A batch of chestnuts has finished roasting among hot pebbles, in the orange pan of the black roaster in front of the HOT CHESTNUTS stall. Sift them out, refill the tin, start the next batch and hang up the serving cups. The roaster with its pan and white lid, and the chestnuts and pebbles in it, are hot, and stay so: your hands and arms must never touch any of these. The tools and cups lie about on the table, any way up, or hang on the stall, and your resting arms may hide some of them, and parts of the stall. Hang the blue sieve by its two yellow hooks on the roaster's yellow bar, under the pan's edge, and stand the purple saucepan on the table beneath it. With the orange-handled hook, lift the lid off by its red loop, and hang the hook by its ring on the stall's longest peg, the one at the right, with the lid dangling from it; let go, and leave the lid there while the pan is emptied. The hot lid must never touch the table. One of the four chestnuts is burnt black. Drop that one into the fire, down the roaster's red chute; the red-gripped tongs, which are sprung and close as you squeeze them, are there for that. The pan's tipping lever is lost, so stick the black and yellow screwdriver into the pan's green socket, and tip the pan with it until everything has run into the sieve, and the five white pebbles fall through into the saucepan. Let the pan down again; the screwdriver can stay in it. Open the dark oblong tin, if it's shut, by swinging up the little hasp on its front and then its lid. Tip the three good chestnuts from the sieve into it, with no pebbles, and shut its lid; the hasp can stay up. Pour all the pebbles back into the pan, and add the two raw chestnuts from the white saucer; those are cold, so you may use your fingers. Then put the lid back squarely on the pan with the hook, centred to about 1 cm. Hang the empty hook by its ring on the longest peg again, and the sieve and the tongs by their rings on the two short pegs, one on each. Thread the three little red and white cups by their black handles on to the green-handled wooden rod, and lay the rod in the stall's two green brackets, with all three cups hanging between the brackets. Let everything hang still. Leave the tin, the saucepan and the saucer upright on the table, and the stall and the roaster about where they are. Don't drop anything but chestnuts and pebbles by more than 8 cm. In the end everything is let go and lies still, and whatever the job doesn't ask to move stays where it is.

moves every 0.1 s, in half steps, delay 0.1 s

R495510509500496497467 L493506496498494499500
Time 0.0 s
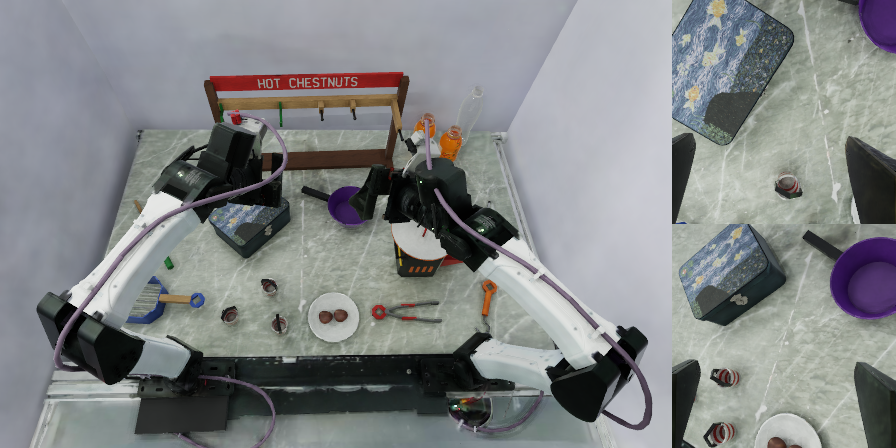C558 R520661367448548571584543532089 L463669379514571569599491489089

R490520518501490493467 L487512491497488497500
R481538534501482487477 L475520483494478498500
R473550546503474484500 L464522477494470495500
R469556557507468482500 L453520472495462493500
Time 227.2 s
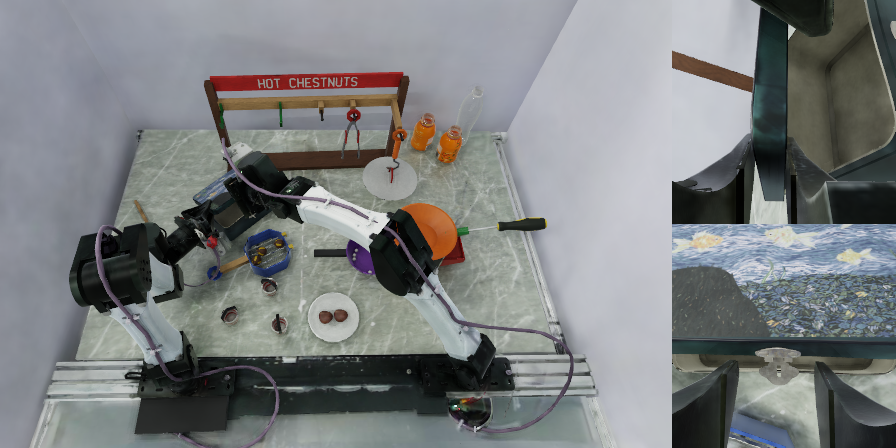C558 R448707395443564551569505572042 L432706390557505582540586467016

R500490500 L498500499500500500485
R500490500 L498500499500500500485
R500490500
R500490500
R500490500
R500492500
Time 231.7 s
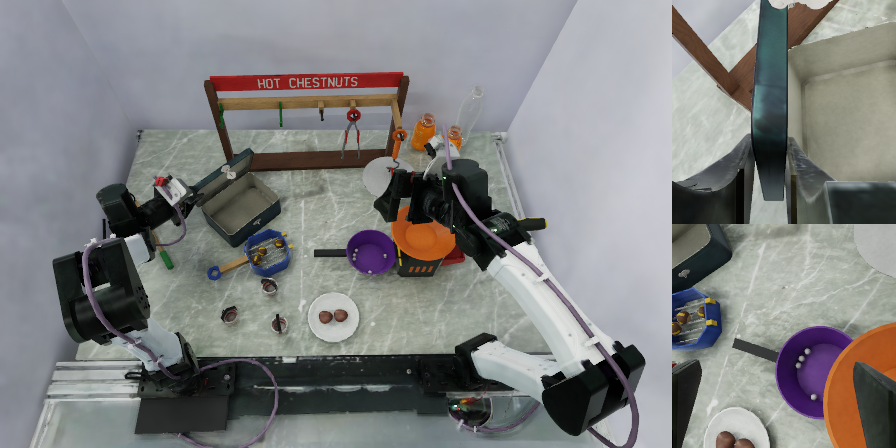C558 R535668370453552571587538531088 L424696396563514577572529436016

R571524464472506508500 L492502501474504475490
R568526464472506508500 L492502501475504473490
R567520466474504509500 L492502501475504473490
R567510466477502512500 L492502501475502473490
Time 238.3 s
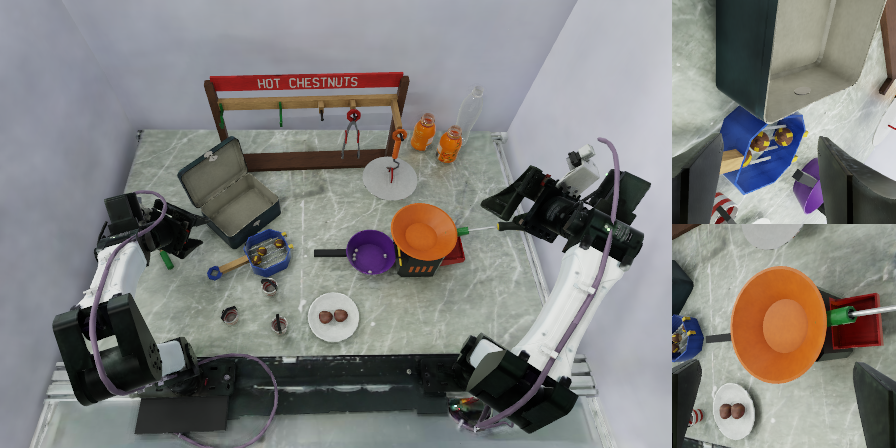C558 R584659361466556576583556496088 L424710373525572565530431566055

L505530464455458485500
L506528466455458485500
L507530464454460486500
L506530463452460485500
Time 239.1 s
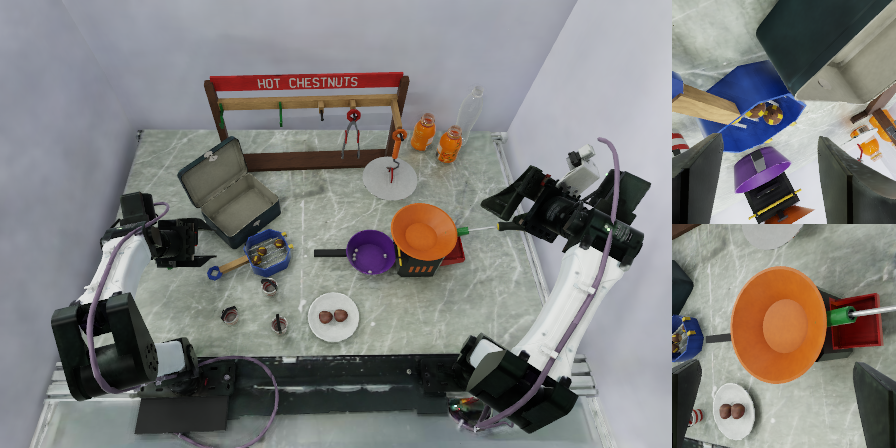C558 R584659361466556576583556496088 L430714365527586543489458590055

L510536458449464485500
L508534457452466485500
L504532461460474491500
L505528464464478493500
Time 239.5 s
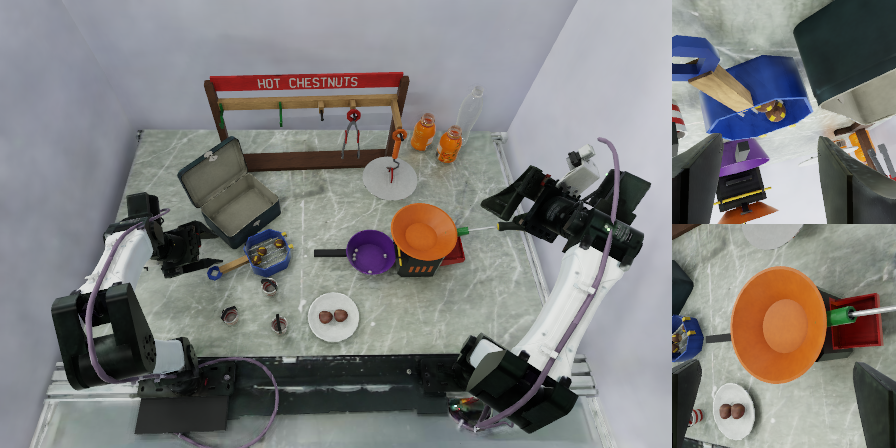C558 R584659361466556576583556496088 L433717360532590530469481593055

L506526468467482492500
L509526468467482492500
L508524470473488495500
L509522468473488495500
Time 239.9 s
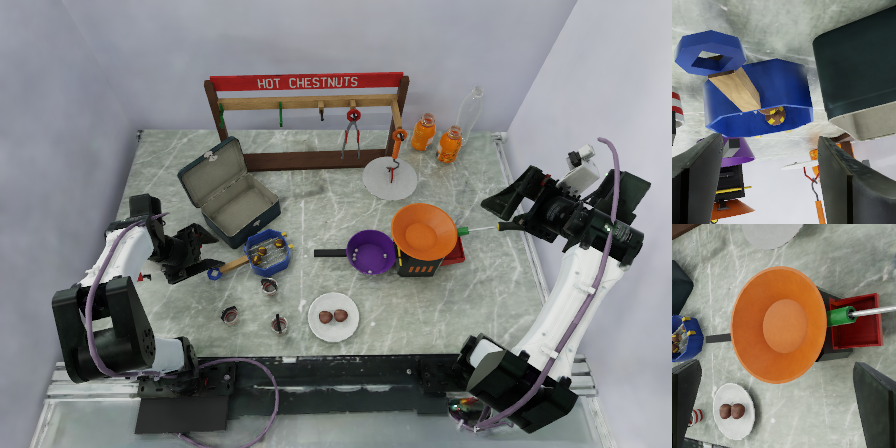C558 R584659361466556576583556496088 L434718359534591525460490591055

L509522468473490495500
L508522470476492497500
L505522473482496500500
L503518476485500502500
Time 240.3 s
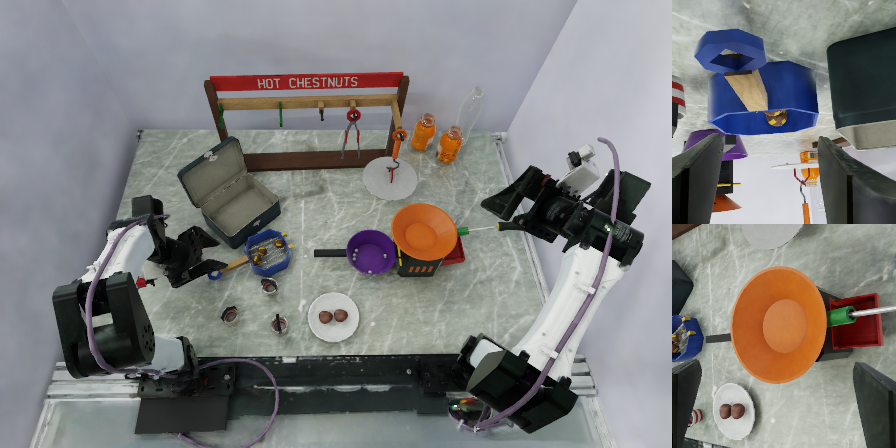C558 R584659361466556576583556496088 L435718358537591521455498589055

L500518476486502504500
L500518476486502504500
L500518476486502504500
L500516479489502504500
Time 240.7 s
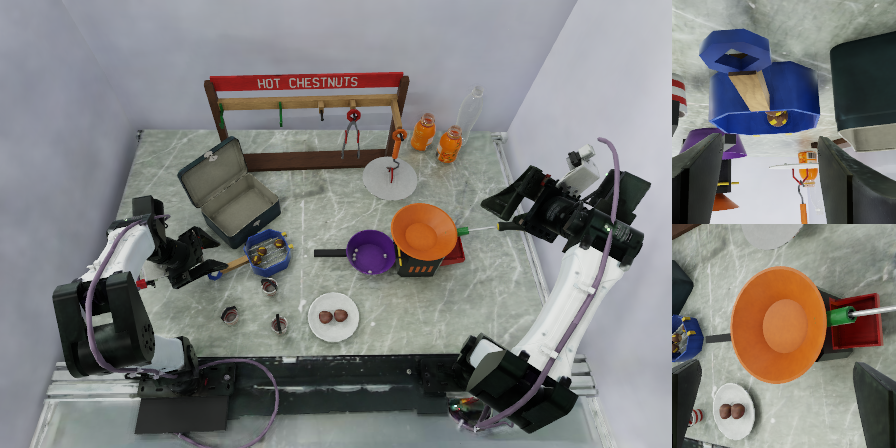C558 R584659361466556576583556496088 L435719357537591519454500589055

L499514483490502505500
L498510487495502506500
L497508492496502505500
L497506495
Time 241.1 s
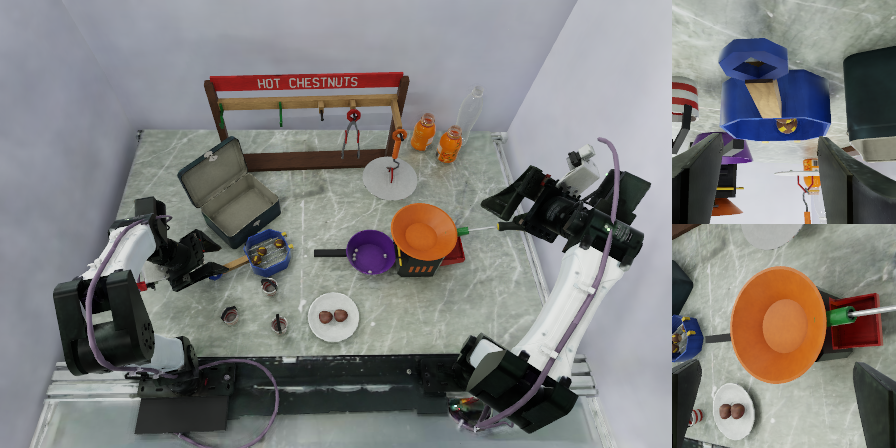C558 R584659361466556576583556496088 L435720355536592515455503589055

L498504496
L498504499
hold
hold
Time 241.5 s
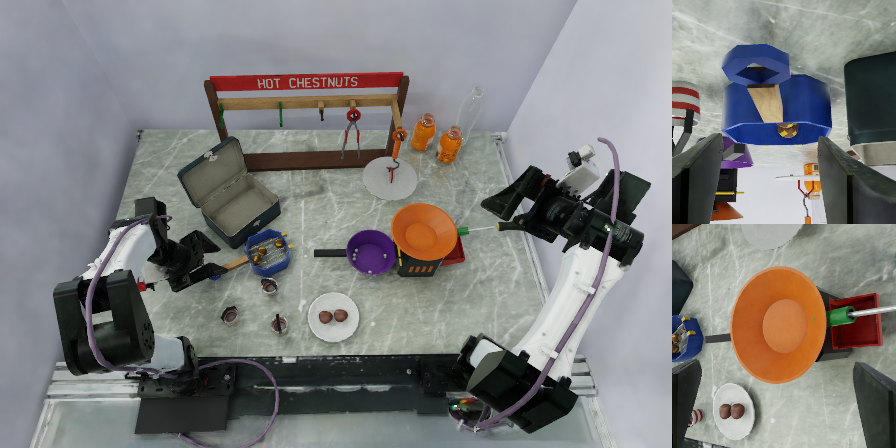C558 R584659361466556576583556496088 L435720355536592515455503589055

L504512517506498500488
L509522535510494501488
L522540538510494501491
L534552535506494500500
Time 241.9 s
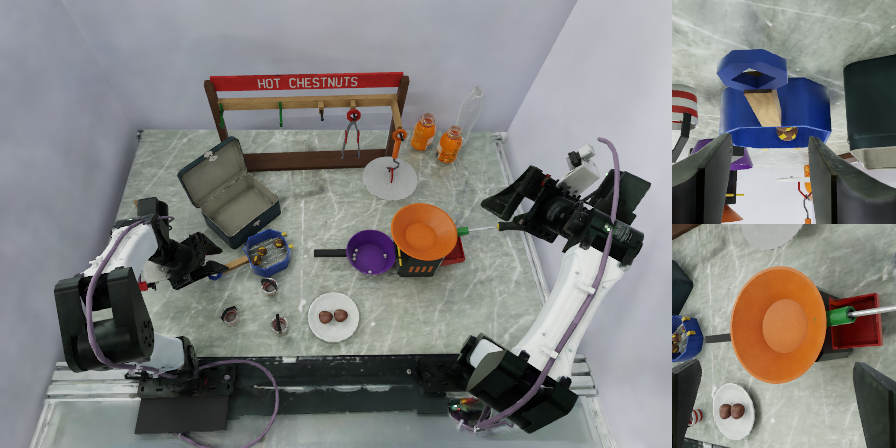C558 R584659361466556576583556496088 L436722356536592515455503589044

L538554520501498498500
L537552509497500497500
L525532508
L512516511
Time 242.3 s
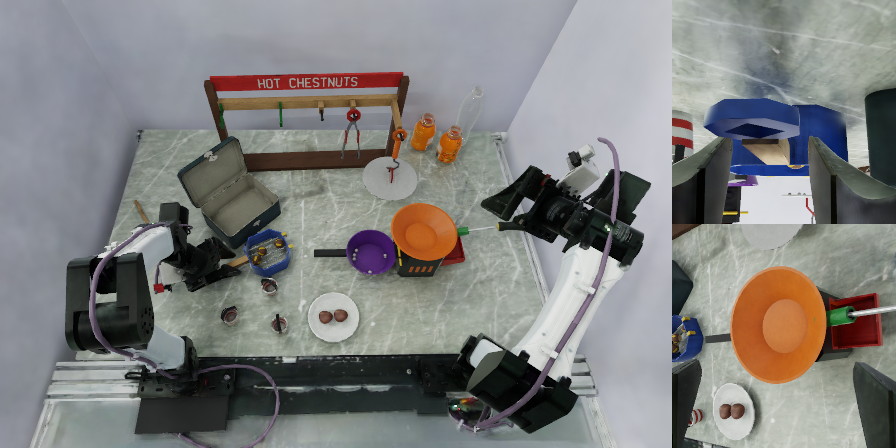C558 R584659361466556576583556496088 L442730357537592512458505590044

L502504513506494500500
L499502510504494501500
L499502507
L500500506
